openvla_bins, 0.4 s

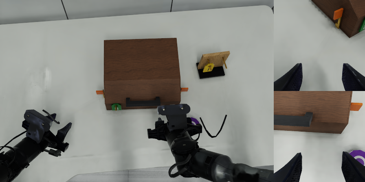R 95 86 861, -7 -27 96, 99 -9 5, 49. L -226 92 879, 39 -41 82, 87 47 -18, 49. Camera 946, 0 -37 -93

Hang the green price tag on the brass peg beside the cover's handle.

198 125 100 124 127 120 128 128 128 128 128 128 128 128
